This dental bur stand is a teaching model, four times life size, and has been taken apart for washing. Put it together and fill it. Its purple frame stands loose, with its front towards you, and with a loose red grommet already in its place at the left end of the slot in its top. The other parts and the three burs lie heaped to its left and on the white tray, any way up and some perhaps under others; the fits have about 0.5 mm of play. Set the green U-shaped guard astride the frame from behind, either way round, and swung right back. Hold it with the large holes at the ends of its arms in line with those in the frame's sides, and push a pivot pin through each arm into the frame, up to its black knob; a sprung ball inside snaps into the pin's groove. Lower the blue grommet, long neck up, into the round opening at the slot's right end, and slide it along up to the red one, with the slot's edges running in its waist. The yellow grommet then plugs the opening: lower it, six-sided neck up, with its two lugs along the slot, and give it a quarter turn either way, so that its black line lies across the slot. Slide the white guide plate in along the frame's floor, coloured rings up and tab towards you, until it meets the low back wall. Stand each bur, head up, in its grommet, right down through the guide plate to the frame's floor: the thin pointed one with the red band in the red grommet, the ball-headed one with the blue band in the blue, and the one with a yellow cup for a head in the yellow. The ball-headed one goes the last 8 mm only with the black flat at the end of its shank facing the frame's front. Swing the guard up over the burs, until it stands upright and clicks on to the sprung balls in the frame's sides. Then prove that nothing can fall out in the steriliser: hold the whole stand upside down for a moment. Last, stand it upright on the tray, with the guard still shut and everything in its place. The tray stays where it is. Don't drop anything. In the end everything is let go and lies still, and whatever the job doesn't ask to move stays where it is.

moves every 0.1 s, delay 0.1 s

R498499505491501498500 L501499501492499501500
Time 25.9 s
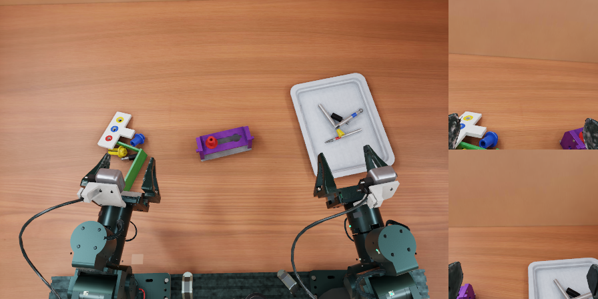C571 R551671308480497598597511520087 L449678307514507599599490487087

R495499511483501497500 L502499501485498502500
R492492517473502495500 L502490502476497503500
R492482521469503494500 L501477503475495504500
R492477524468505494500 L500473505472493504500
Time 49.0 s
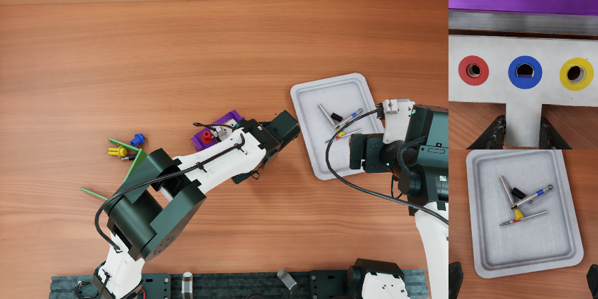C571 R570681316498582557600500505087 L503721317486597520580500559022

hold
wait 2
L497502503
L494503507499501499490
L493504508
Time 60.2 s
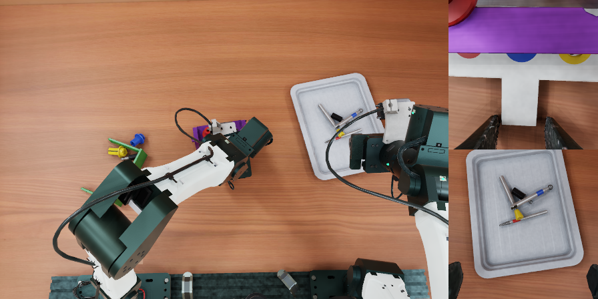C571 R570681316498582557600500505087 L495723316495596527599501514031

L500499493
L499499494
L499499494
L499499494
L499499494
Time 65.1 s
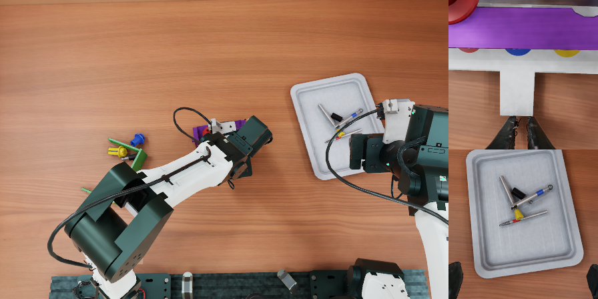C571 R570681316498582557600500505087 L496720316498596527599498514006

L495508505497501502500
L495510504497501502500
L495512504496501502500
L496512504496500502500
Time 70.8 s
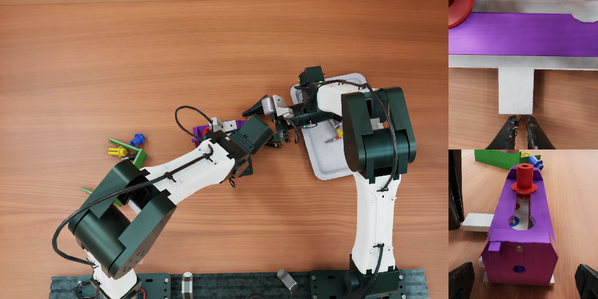C571 R507718337405527484483497599071 L496721316496597526599500515006

R492487496497502499500 L498502499
R491487495497502499500
R493487495497502499500
R497487496496502499500
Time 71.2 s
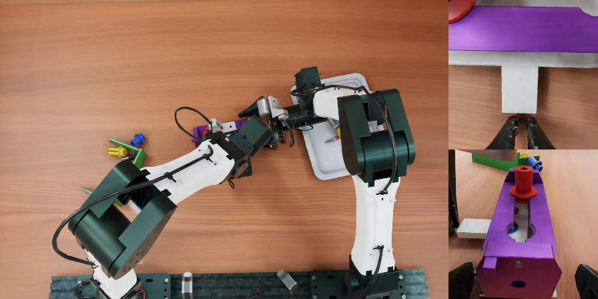C571 R505718336405527485484497599071 L496722316496597525599500515006

R499488497497501499500
R500488498
R500488499
R500488499
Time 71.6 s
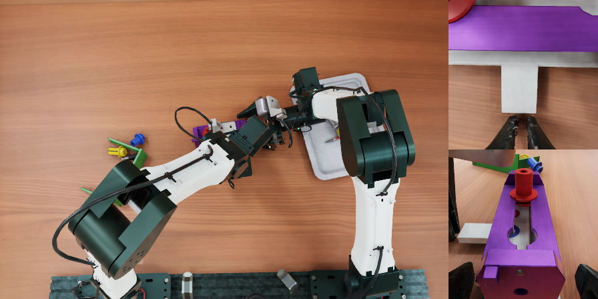C571 R504718336405526485484500599071 L496722316496597525599500514006

R500490499
R500494498
R500499498
R500502498
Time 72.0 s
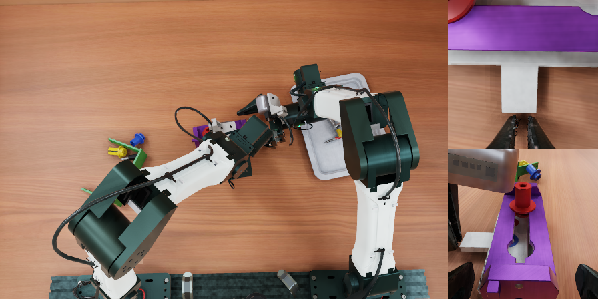C571 R504715336405526486485499599071 L496722316496597525599500514006

hold
hold
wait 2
R501500500500500500460
R500500500500500500460
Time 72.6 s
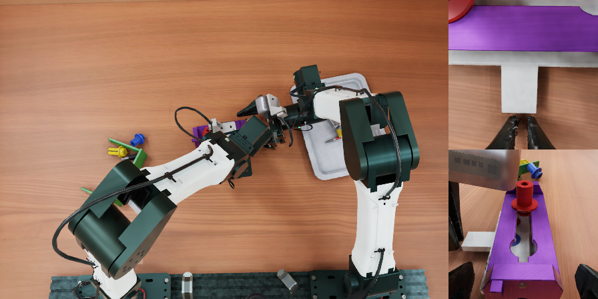C571 R504715335405527486485500599061 L496722316496597525599500514006

R500500500501500500460
R500500501501500500460
R501501500500500500460
R501500500500500500460
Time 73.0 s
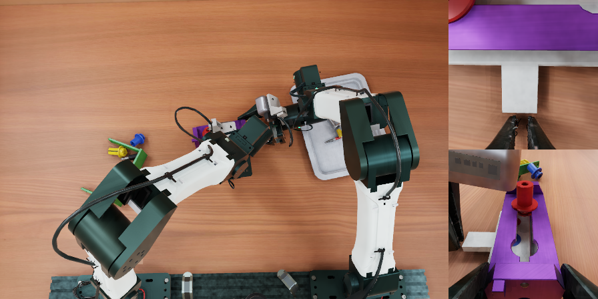C571 R504715335405527485485500599048 L496722316496597525599500514006

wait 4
L499500503
L498500506
L498500509
L498500511
L500500510
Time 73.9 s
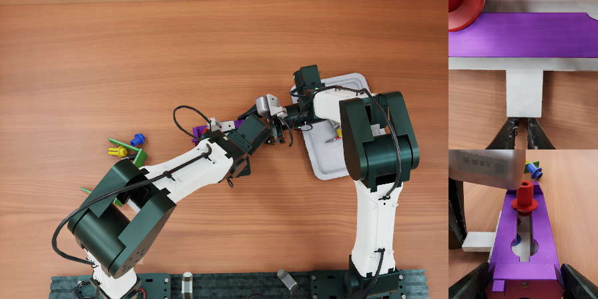C571 R504715335405527485485500599048 L494722316495597525599501514006

L502498512
L503497514
L502497515
L503497512
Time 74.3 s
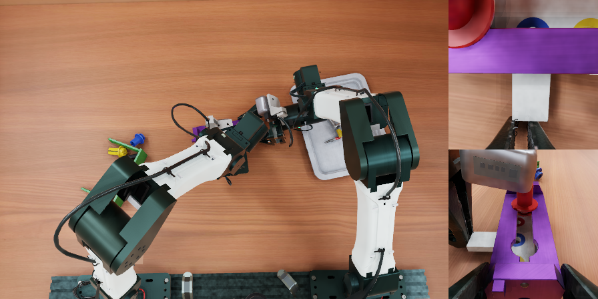C571 R504715335405527485485499599048 L493723318495597524599502514006

L504497510
L505497509
L505497509
L505497508
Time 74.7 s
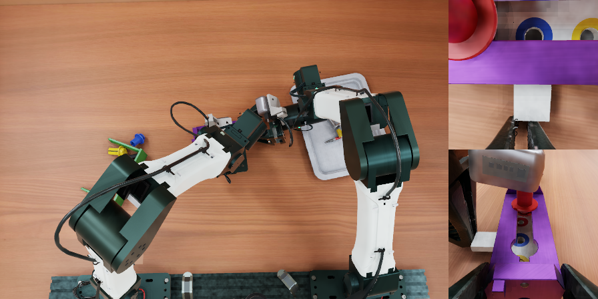C571 R504715335405527485485499599048 L493723319495597524599502514006

L505497508
L504498506
L503498504
L502498503
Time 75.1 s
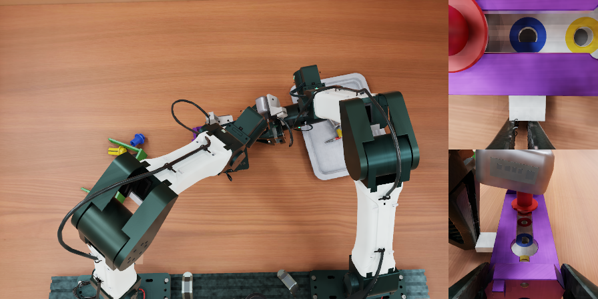C571 R504715335405527485485499599048 L494723320495597524599501514006

L501498503
L500498503
L500498503
L500498503
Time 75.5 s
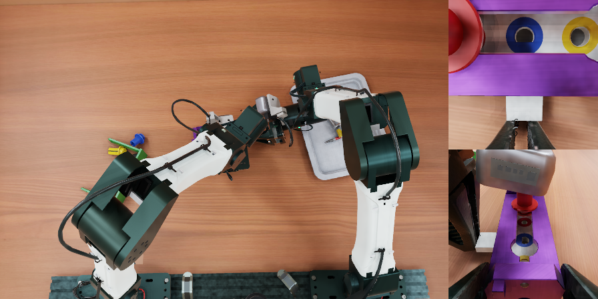C571 R504715335405527485485499599048 L494722320496597524599500514006

L500498503
L500498503
L500498503
L500498502
L500499502
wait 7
L501499495
L503498490
L503489487
L501481484
R500501499500500500519 L502468483
